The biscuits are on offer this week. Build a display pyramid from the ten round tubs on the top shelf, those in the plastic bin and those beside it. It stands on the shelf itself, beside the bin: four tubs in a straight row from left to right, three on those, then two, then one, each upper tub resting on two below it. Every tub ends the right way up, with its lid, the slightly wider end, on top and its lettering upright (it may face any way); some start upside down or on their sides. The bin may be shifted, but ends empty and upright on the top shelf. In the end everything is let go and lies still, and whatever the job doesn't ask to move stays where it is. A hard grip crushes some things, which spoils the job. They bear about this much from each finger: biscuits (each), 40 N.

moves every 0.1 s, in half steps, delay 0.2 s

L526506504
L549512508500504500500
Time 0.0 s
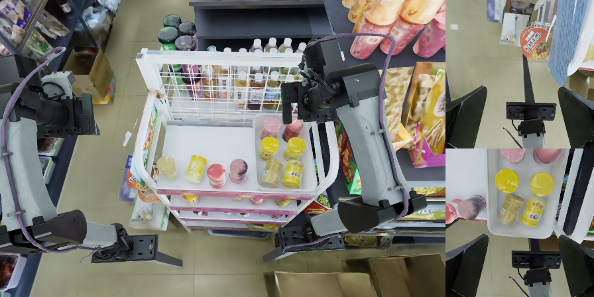C562 R549650349497589546600500507087 L396649338499588548600498505087

L573522511498504500500
L579522509
L566516508502496501500
L564514507505494503500
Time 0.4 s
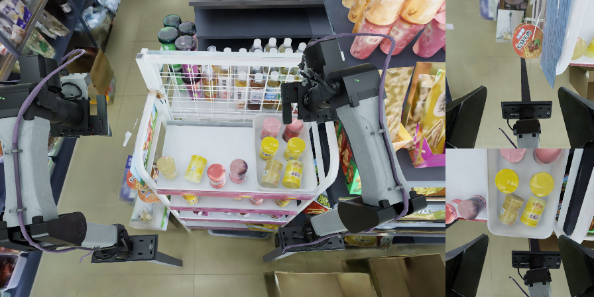C562 R549650349497589546600500507087 L405653340503590544600497500087

L566514508505494503500
L572518507500496502500
L572522507498498500500
L570528508494498501500
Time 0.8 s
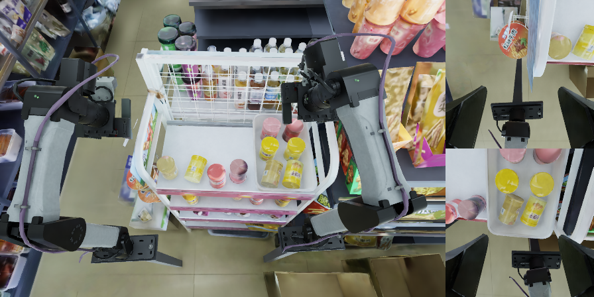C562 R549650349497589546600500507087 L418657341504591542600498496087

L570540509488498503500
L571548511484500504500
L570552509484502502500
L568550508484504502500
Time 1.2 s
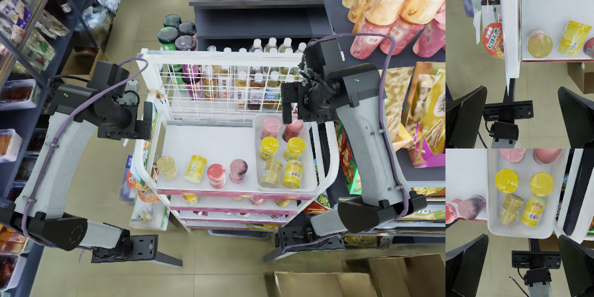C562 R549650349497589546600500507087 L431661341506592538600497492087

L567554506482504502500
L567560506480506503500
L565560507480506503500
L564562507480508501500
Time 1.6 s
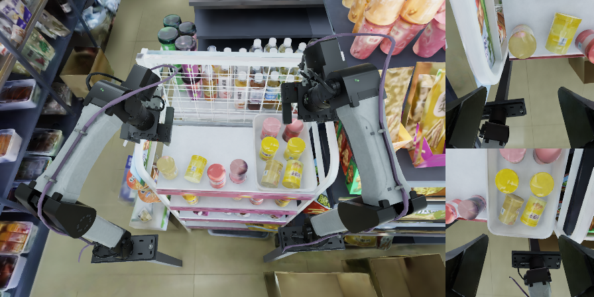C562 R549650349497589546600500507087 L442669341506596529599498487087

L562564507479510499500
L562564507479510497500
L562566509478512495500
L562566509476514496500
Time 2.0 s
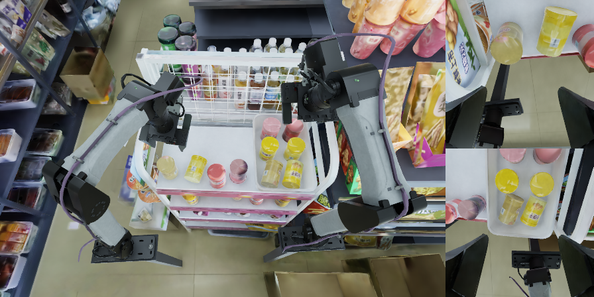C562 R549650349497589546600500507087 L451679343504598518598500482087

L558560510478514495500
L545542505484510494500
L535534502484510494500
L531528501486510495500
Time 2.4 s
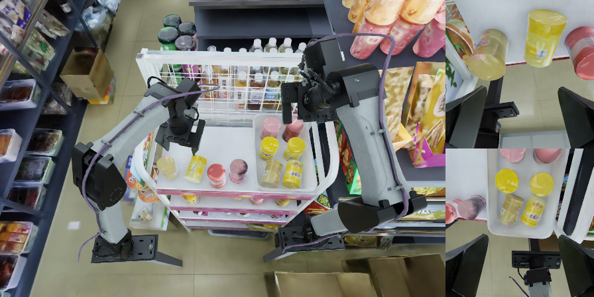C562 R549650349497589546600500507087 L459691345504600507597497478087

L531530501486512495500
L528532495485512498500
L523526494487510497500
L522518497489508497500
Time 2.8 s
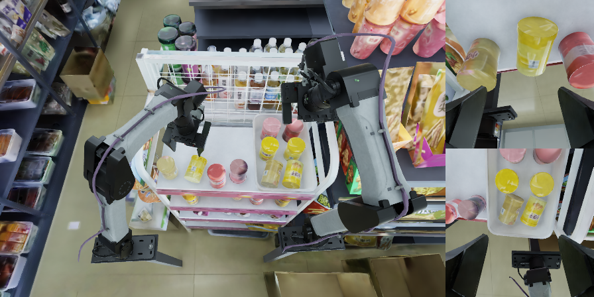C562 R549650349497589546600500507087 L463696347506600502597495475087

L519516495489508499500
L519516495489508499500
L518518491487508499500
L516518490487508499500
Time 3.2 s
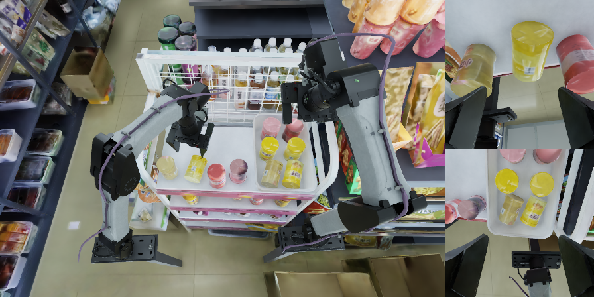C562 R549650349497589546600500507087 L465699348506600499596494473087

L512512489489506499500
L509506487489506499500
L507502488491504498500
L507502488491504498500
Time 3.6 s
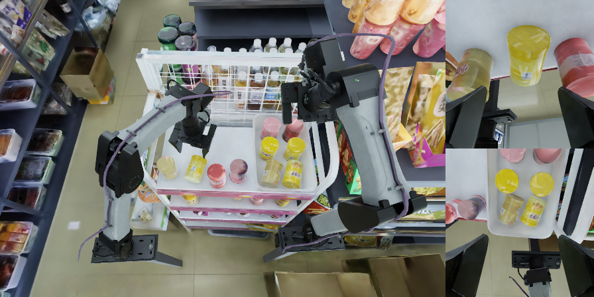C562 R549650349497589546600500507087 L466701348506600497596493472087

L505504486492504500500
L505504486492504500500
L505504488492504500500
L501502489492504502500
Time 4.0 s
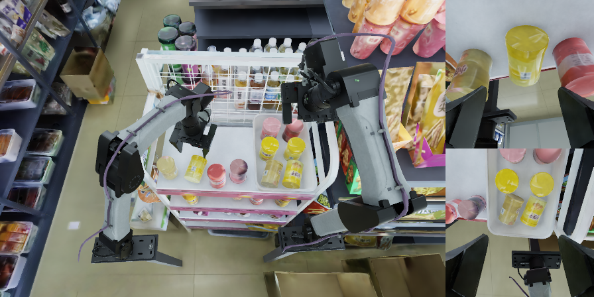C562 R549650349497589546600500507087 L467701348507600497596492471087

L497500488494502501500
L493498489
L493496489
L494498491
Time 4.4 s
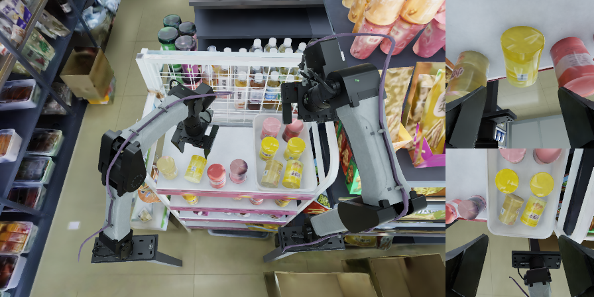C562 R549650349497589546600500507087 L468701348508600495595491470087

L497498495
L497498497
hold
hold
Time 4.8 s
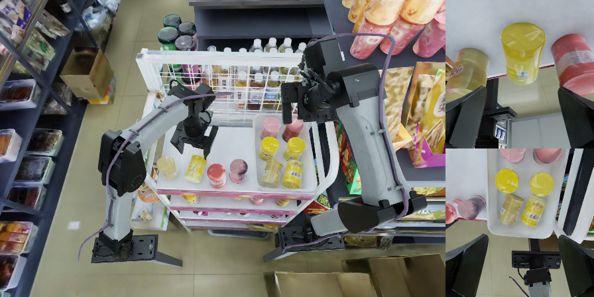C562 R549650349497589546600500507087 L467701347507600494595491470087

hold
L508526506504500499500
L515552513507502496500
L518572516509502494500
L523574525513500493500
L524556529513500493500
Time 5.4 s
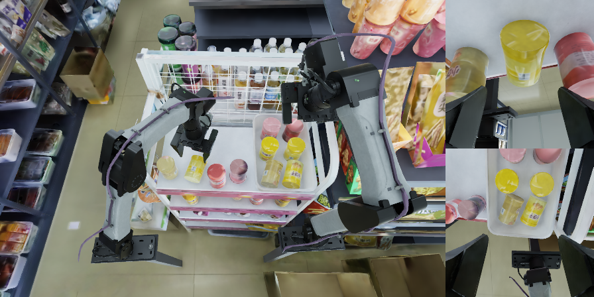C562 R549650349497589546600500507087 L467705345505599491595492470087

L524552531513500493500
L521552528511500493500
L515556521507498496500
L513554519505498497500
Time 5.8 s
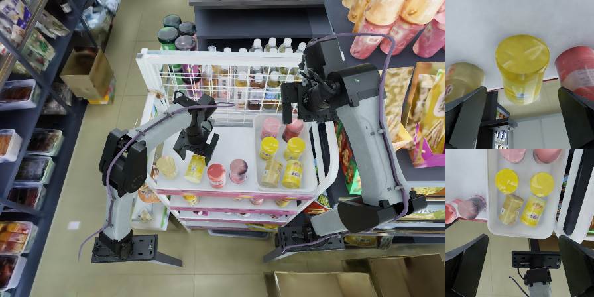C562 R549650349497589546600500507087 L468712345507600493595491469087

L515546521507498496500
L513538518505498497500
L509534512504498499500
L506534507500498500500
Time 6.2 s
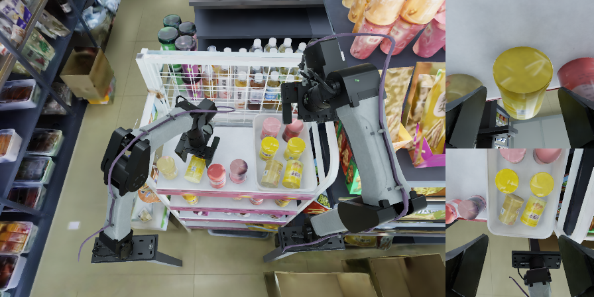C562 R549650349497589546600500507087 L468717346507600493595491469087

L503536503
L503534503498498500500
L506528507
L509522512
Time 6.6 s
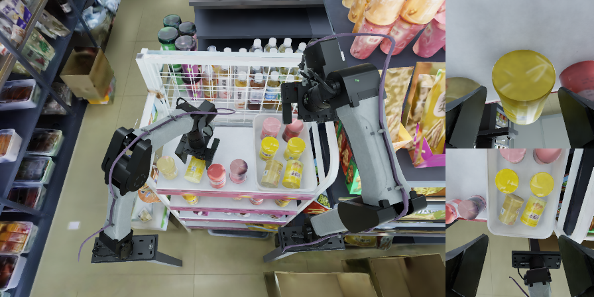C562 R549650349497589546600500507087 L468719345506600492595492469087

L509520512
L509518512
L509518512
L509516512
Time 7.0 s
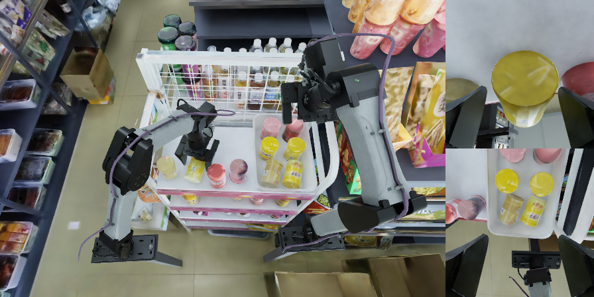C562 R549650349497589546600500507087 L467721344505599491595492469087

L507510511
L506502507
L503498505
L503498503
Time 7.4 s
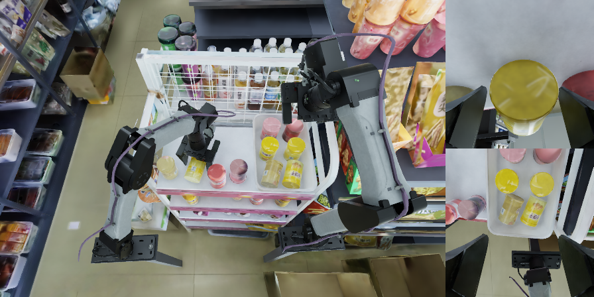C562 R549650349497589546600500507087 L468723345506599492595492469087

hold
hold
hold
hold
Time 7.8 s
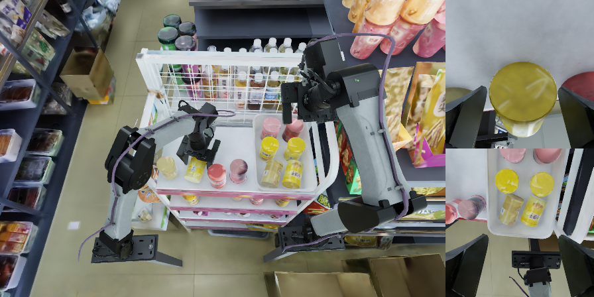C562 R549650349497589546600500507087 L468723346506599492595491469087

hold
L500496502502502500493
L500496502502502500493
L500496502502502500486
L500496502502502500486
L500498502502502500486
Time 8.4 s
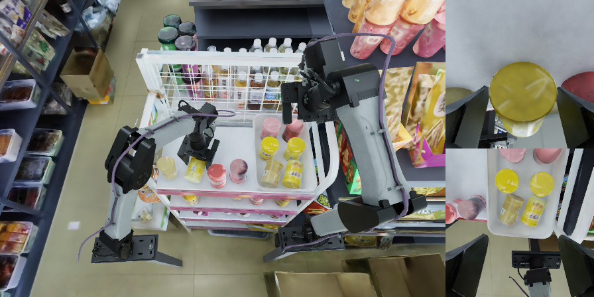C562 R549650349497589546600500507087 L468723346506599492595491469079

L500498502502500500486
L500498500502500500486
L500498500500500500486
L500498500500500500486
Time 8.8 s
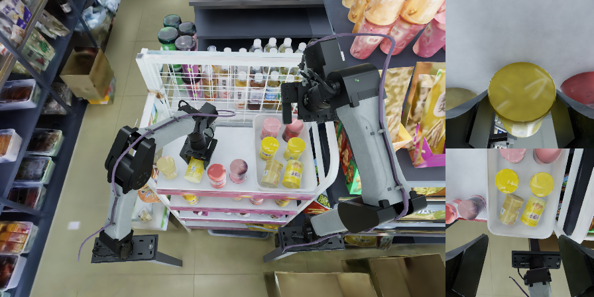C562 R549650349497589546600500507087 L468723346507599492595491469063

L500498500500500500493
L500498500500500500493
L499470502506500501493
L499442502512500499490
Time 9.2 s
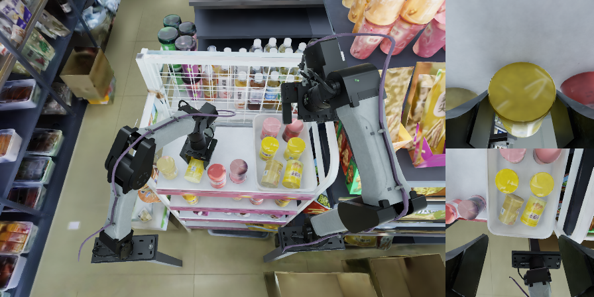C562 R549650349497589546600500507087 L468723346507599492595491469062

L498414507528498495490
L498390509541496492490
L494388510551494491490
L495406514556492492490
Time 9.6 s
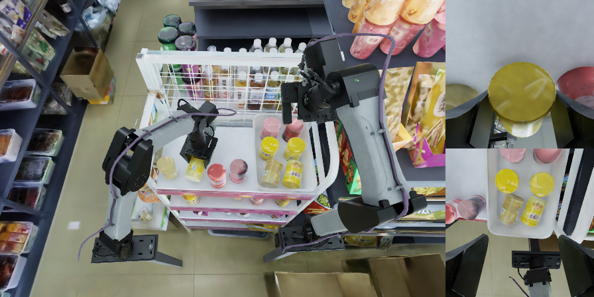C562 R549650349497589546600500507087 L469718346509600497594491468062

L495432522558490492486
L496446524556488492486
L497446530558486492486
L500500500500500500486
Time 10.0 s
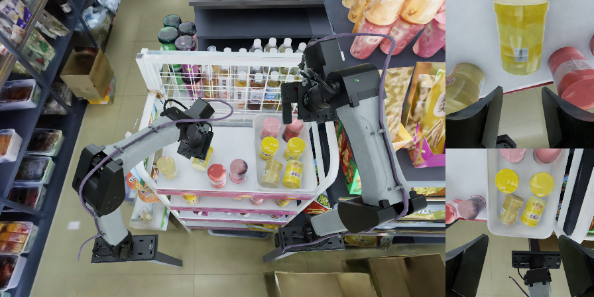C562 R549650349497589546600500507087 L469704344514597521594493467044

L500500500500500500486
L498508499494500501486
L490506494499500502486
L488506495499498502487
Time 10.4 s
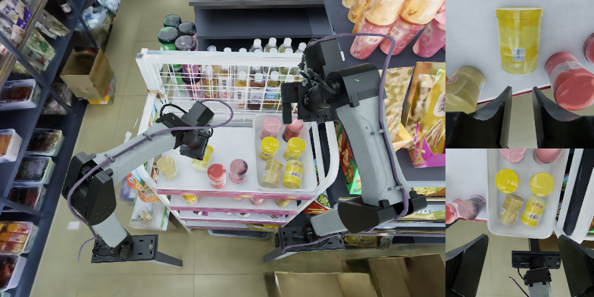C562 R549650349497589546600500507087 L470702345516594530594494467023

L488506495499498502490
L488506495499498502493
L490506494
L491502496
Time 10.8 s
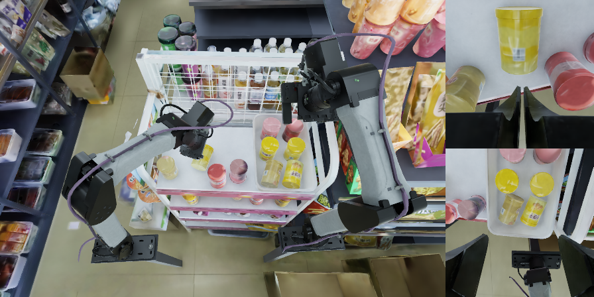C562 R549650349497589546600500507087 L470702345516594529594494467002

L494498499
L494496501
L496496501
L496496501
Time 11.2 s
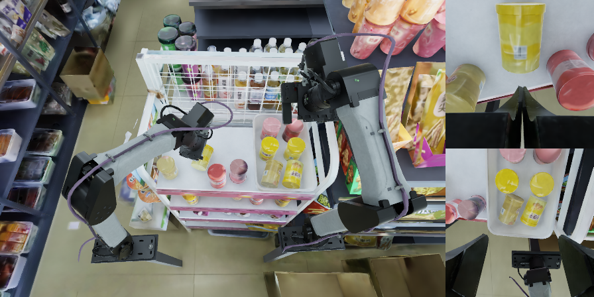C562 R549650349497589546600500507087 L470703344515595528594495467000

L496496501
L499498511485500506540
L503498520470500513540
L507506529457500519540
L505530519448504523540
L492546494442506525540
L485542481444506524523
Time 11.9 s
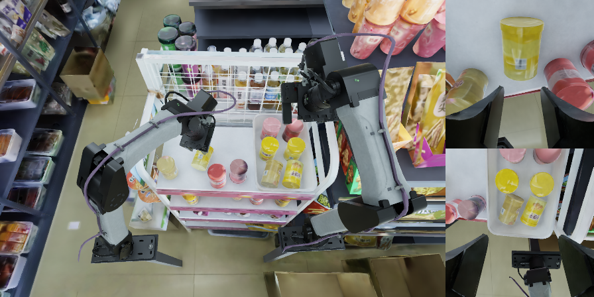C562 R549650349497589546600500507087 L472700351512597522595495469054

L486532477453506520506
L488526476461504516500
L494550483473504509500
L502570491483504504500
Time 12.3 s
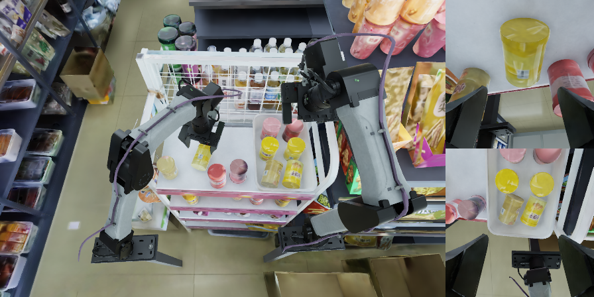C562 R549650349497589546600500507087 L472704354504600504595498469086

L503576497488502501500
L506584501492502500500
L509584504494502499500
L507580502494502499500
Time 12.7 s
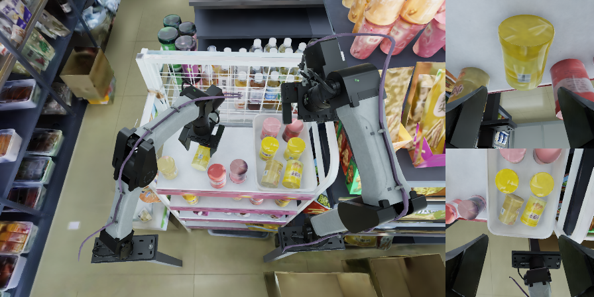C562 R549650349497589546600500507087 L472708353502600498595498469086

L507572504494502499500
L507566502492502500500
L503560497490502502500
L498556490488502503500
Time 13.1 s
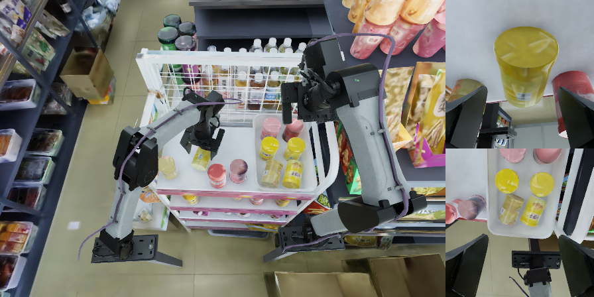C562 R549650349497589546600500507087 L472715353502600499595498469086

L494552483487502505500
L491550482485502506500
L494548483485502506500
L494544485487502505500
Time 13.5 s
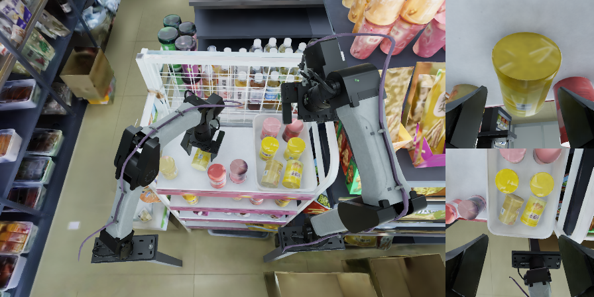C562 R549650349497589546600500507087 L472718353501600497595498469086

L495544487487502505500
L497540488488502503500
L497540488488502503500
L498538490488502503500
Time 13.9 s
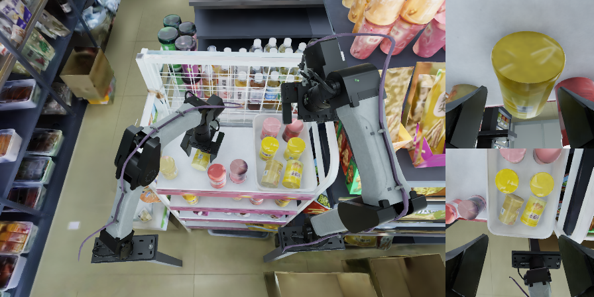C562 R549650349497589546600500507087 L471719352501600496595498469086

L498538490488502503500
L498532492490502502500
L501518496
hold
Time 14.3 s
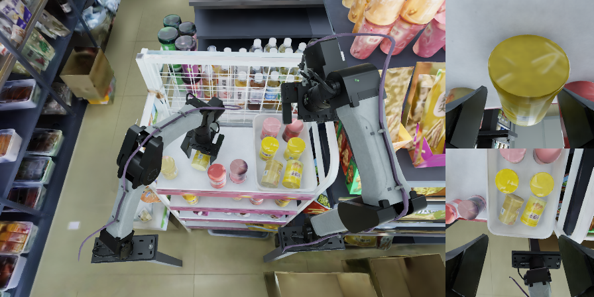C562 R549650349497589546600500507087 L471722351499600493595498468086

hold
hold
hold
hold
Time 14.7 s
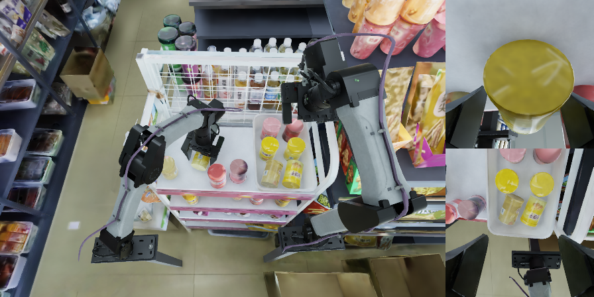C562 R549650349497589546600500507087 L471724350499600491595498468086

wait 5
L500498502502500500493
L500498502502500500493
L500498502500500500486
L500498502500500500486
L500498500500500500486
L498500499500500500486
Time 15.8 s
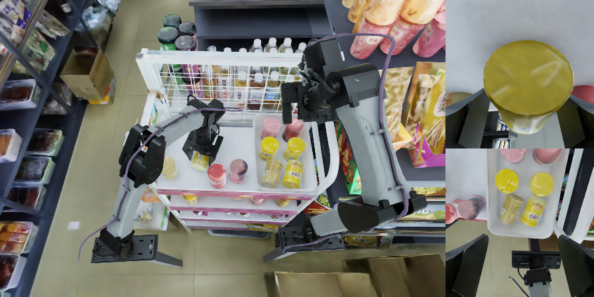C562 R549650349497589546600500507087 L471724351499600491595498468072

L498500499500500502486
L498500499500500502486
L498500499500500502493
L498500499500500502493
